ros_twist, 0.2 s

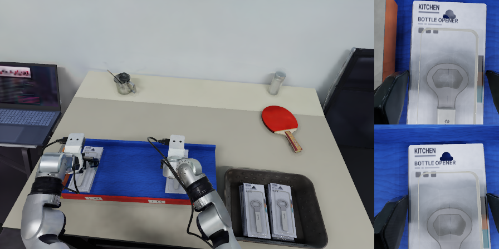R 409 12 85, 58 0 -82, 3 -100 1, 68. L 370 324 86, 50 3 -86, 6 -100 0, 67. Camera 23 -37 774, 63 4 -78, 9 -100 3

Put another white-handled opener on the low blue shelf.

right_twist: {linear: {x: 0.000, y: -0.002, z: -0.006}, angular: {x: 0.00, y: 0.00, z: 0.00}}
right_gripper: {position: 0.064}
left_twist: {linear: {x: 0.000, y: -0.001, z: -0.004}, angular: {x: 0.00, y: 0.00, z: 0.00}}
left_gripper: {position: 0.064}
